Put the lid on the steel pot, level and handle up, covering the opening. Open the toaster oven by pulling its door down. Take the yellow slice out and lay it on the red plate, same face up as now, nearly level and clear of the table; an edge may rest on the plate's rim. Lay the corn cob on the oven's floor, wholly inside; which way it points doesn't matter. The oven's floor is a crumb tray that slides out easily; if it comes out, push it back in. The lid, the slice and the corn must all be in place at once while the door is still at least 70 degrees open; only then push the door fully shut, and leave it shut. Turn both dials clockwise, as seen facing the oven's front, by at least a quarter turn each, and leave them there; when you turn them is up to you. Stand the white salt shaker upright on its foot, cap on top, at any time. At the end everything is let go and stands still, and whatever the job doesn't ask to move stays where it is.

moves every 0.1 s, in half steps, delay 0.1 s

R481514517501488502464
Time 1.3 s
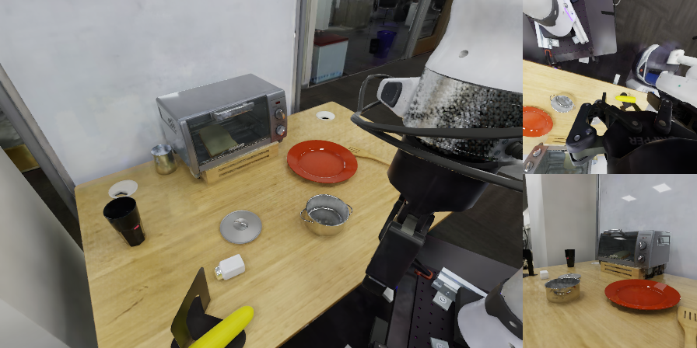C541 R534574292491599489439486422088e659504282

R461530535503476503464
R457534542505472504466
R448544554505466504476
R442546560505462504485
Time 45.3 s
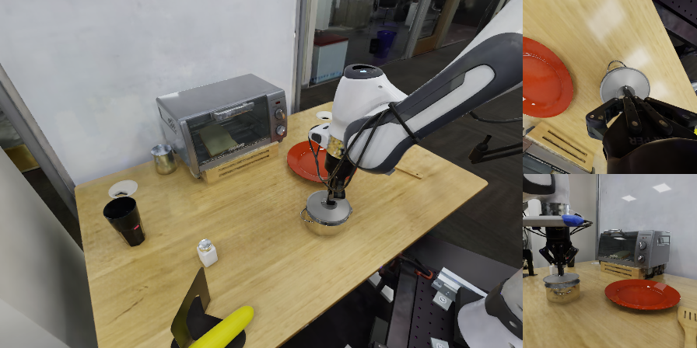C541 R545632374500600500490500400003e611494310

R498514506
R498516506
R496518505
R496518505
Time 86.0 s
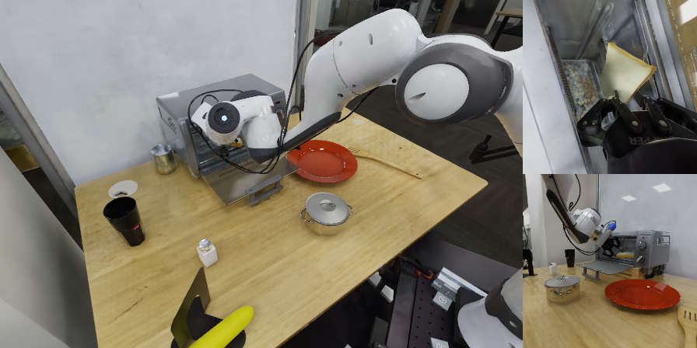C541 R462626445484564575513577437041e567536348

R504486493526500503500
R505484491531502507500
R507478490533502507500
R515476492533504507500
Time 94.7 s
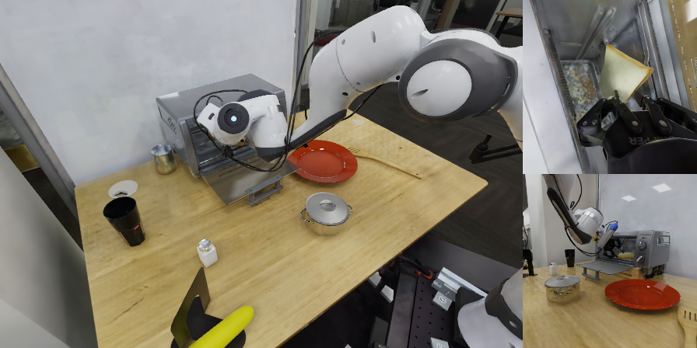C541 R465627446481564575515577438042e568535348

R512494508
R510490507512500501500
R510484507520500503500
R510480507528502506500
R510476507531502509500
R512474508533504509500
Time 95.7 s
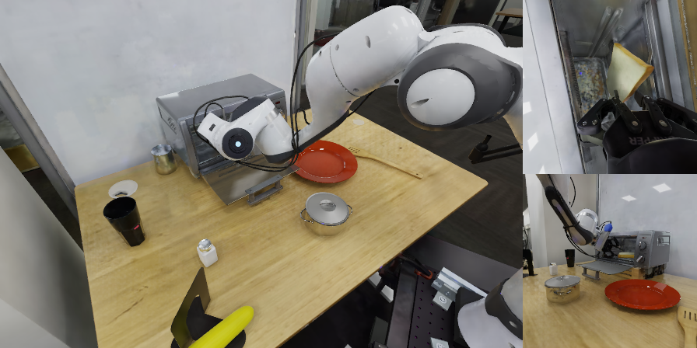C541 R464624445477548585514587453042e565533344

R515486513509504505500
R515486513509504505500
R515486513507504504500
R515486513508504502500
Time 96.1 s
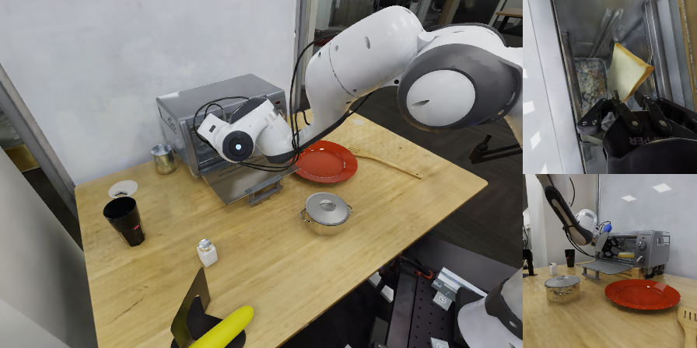C541 R464624445477547585513588454042e565533343

R515486513508504502500
R511492505506504502500
R507496498502504501500
R507502498494504498500
R507506498484504498500
R506510500479504494500
R503510503477500494500
R502510507477498494500
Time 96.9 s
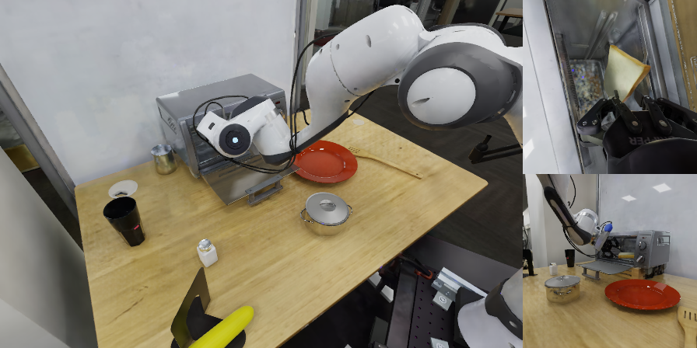C541 R465625445480554582513584448042e566533344

R500510506478498496500
R504508507486498498500
R506508508492498498500
R508508508
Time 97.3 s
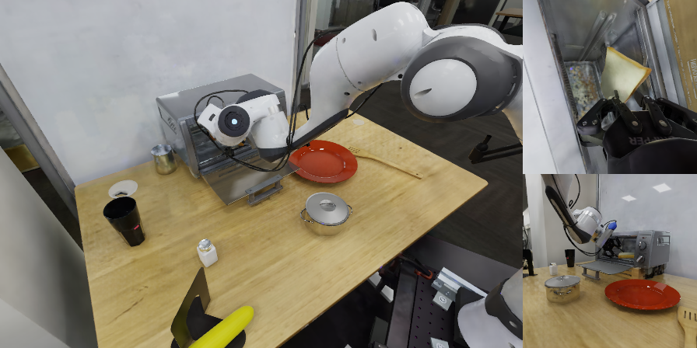C541 R466626446481562576515578440042e568533347

R509506507
R507506504
R505504504
R504504501
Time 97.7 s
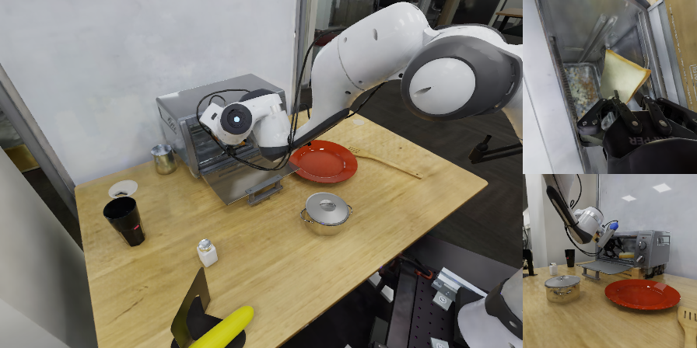C541 R467627447482563576515578439042e569533348

R502504501
R502504499
R502504499
R502504499
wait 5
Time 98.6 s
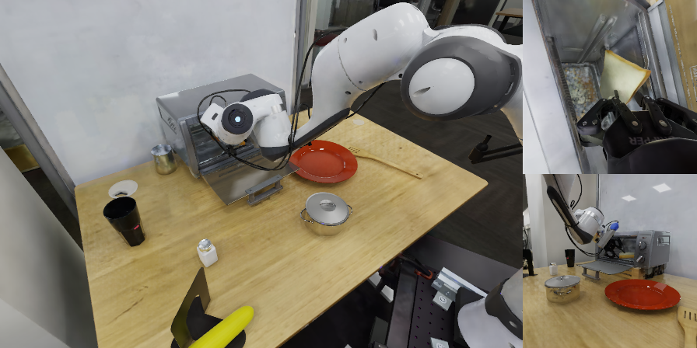C541 R467627447481563575516578439042e569533348

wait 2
R502496499506500502500
R502492499510500503500
R502488499515500504500
R504484499519502507500
R507482496523502508500
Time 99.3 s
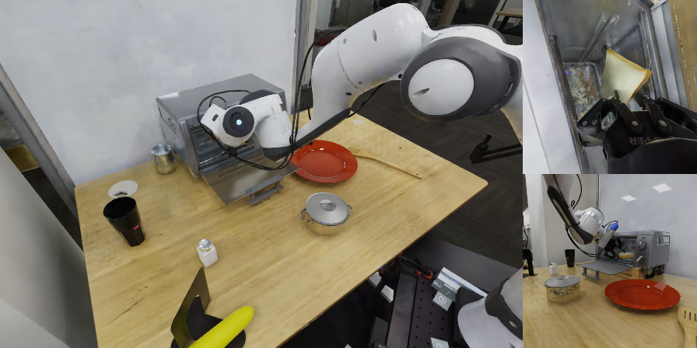C541 R467627447480560577516580442042e568533348

R507480496523504508500
R507478498523504508500
R509476498521506508500
R508476500521506508500
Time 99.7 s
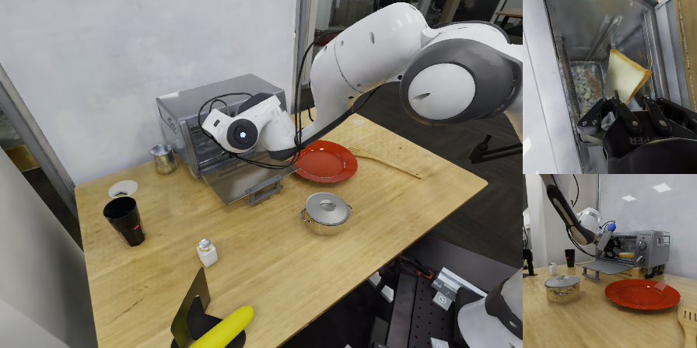C541 R467625447478553582515585449042e567533345

R508474502521506508500
R508478502517506507500
R506480502513506506500
R505482504509506505500
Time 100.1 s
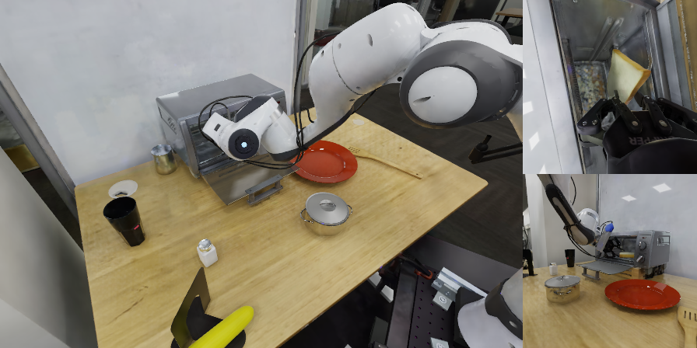C541 R467624447477548585514588454042e566532344

R505482504507504504500
R505482504507504504500
R505482504507504504500
R505482504507504504500
R505482504507504504500
R505482504507504504500
R505482504507504504500
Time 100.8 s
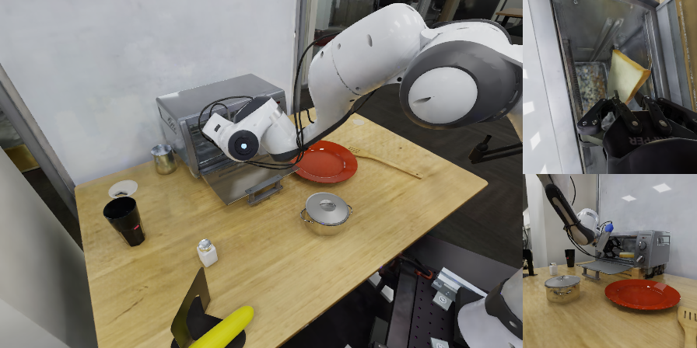C541 R467624447478547585513588455042e566532343

R505484504505504504500
R503488503
R502490501
R500492500
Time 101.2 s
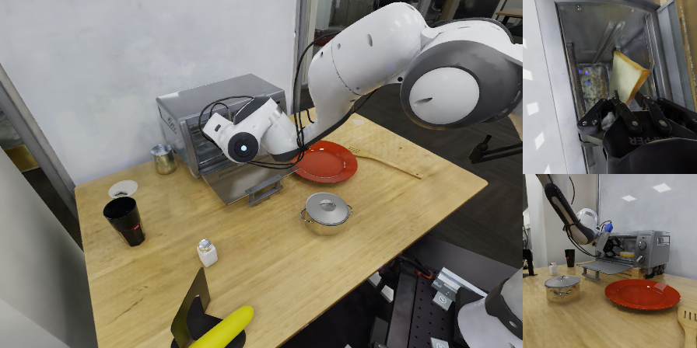C541 R468623447478545587511589457042e566532343

R499494498
R497496495
R497496495
R497496495
R499496496
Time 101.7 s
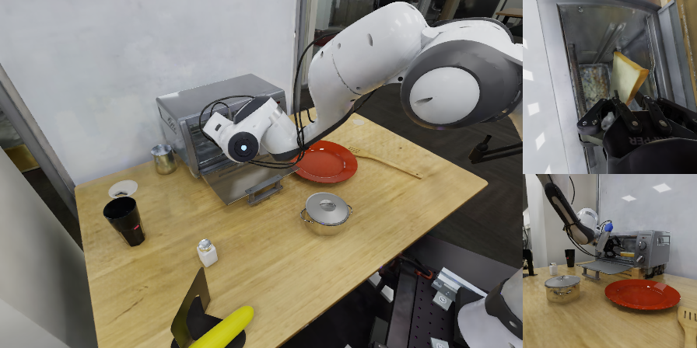C541 R468622448479544587511590457042e566532343

R499498498
hold
hold
hold
R502500499500500500460
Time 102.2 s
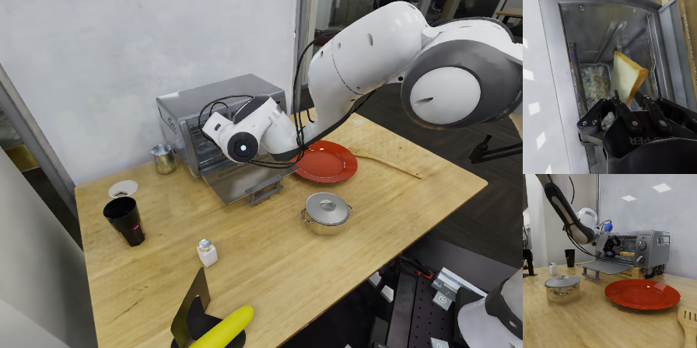C541 R468622447478544587510590457042e566531342

R502500499500500500460
R502500499500500500461
R502500499500500500471
R502500499500500500479
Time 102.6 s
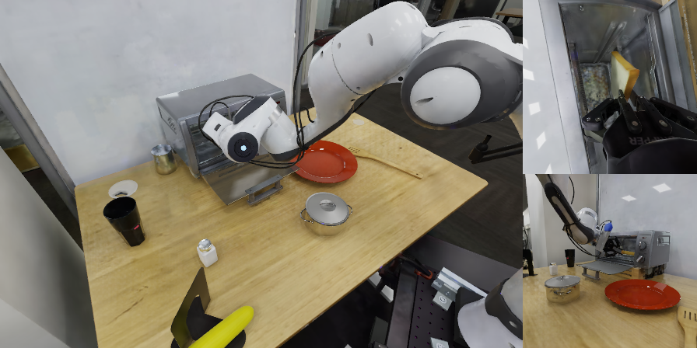C541 R468622447478544587510590457016e566531342

R502500499500500500488
R502500499500500500489
R501500498500500500489
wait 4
R502500494512500501490
R503500488524500505490
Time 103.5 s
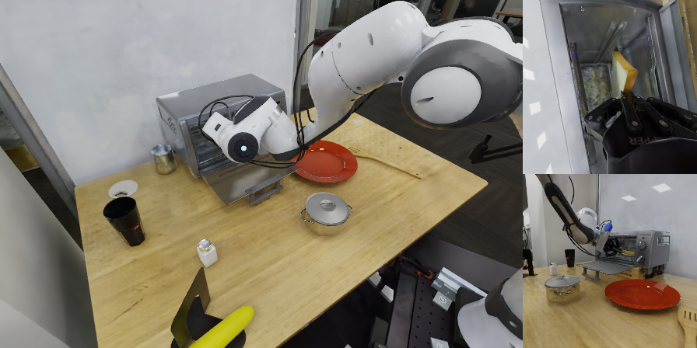C541 R468622447478544587510590458011e566531342

R504498485531500507490
R505498483533500509490
R504494487529500508490
R503492490525500507490
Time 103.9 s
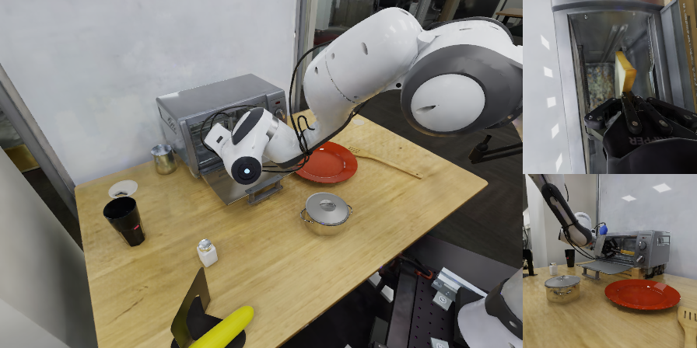C541 R468621445477528593507596473010e563531338

R504490495521500506490
R504490499519500505490
R504496501514500502490
R501502502508500500490
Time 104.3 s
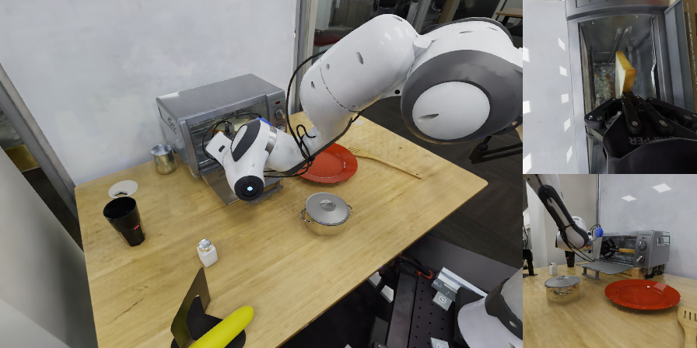C541 R469618444476516596504599484010e561531336

R499506504
R499508504
R498510506
R498510506
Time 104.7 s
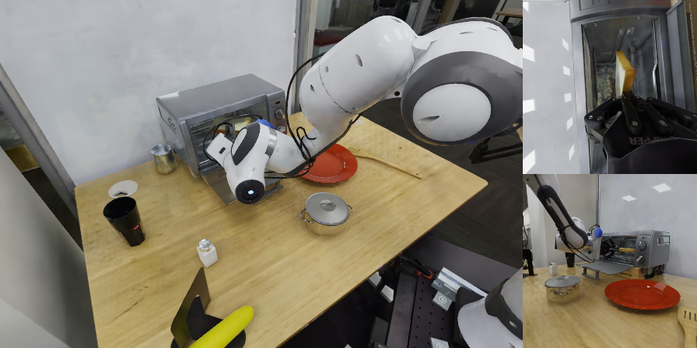C541 R469618444476514596503599486010e561531335

R499510504
R497510503
R497510503
R497510503
R497510503
R499510504
R498510506
R496510505
R497508503
R497508503
R497506503
R497506503
R497506503
R497506503
R497506503
R495506503
R495506503
R495502503
R495500505
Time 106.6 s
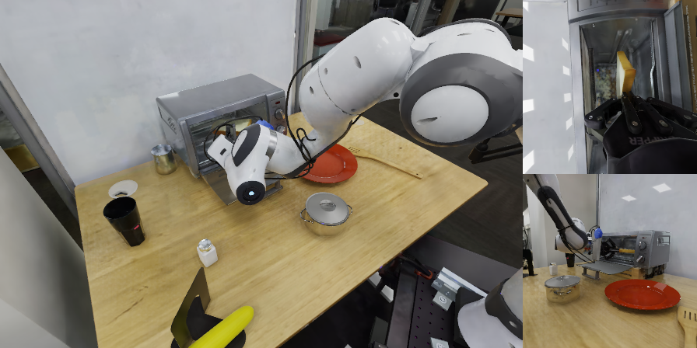C541 R470619444476514596504599486009e561532335

R495500505
R495500505
R493500504
R493500502
R500486494504490501491
R507474483507480504491
R527468464505484504491
R549462443501490502491
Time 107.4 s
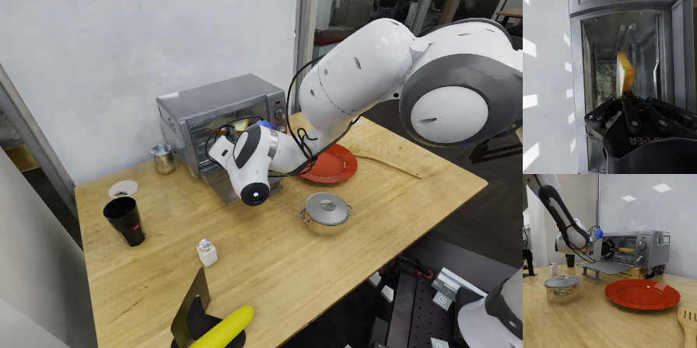C541 R468618443470511595504599490010e561531334

R563456424
R570454412
R560462427
R568468428
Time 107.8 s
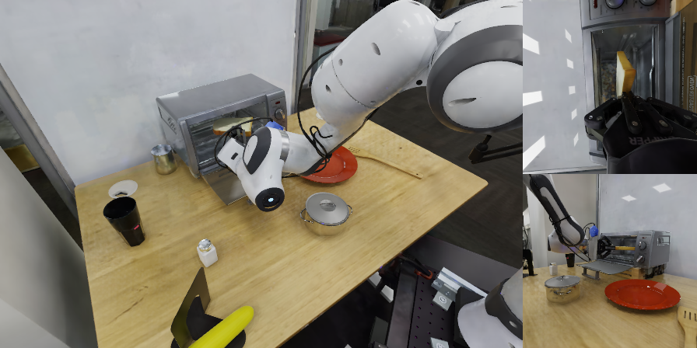C541 R474614435467510594503600491010e565523330

R572472427496500499491
R577476424
R581476419494500498491
R582474415
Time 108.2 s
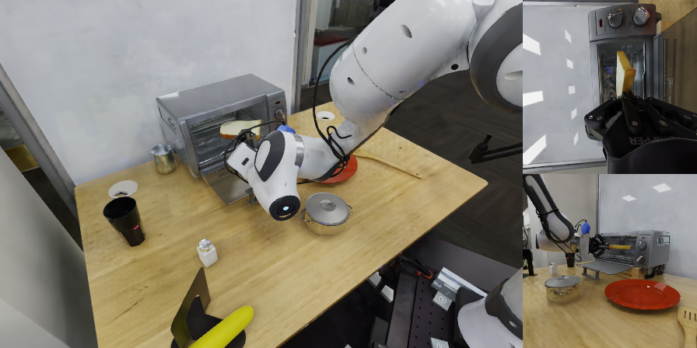C541 R481612426467511594504599490010e570516326

R584472414
R566476433
R574480442494502498491
R585484449494504498491
